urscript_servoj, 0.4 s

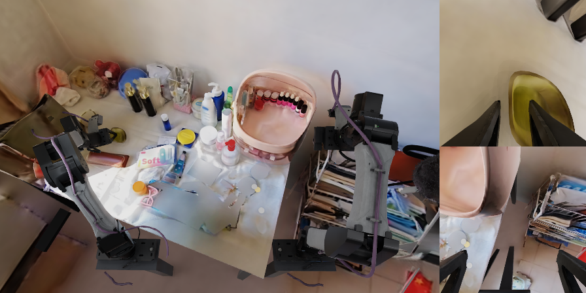R joints -14 75 91 -79 -7 -11, 278 -358 297, 46 0 -89, -2 -100 -1, 90. L joints 31 128 81 -15 36 12, 474 470 21, 62 -32 -71, 0 -91 41, 29. Camera -137 -22 972, 50 1 -86, 1 -100 -1
servoj([-0.2389, 1.3152, 1.5822, -1.3736, -0.1139, -0.1875]) # right
rq_move(0) # right
servoj([0.5341, 2.2295, 1.4086, -0.2659, 0.6364, 0.2159]) # left
rq_move(172) # left

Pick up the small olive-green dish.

servoj([0.5306, 2.2279, 1.4055, -0.2439, 0.6069, 0.2153]) # left
rq_move(174) # left
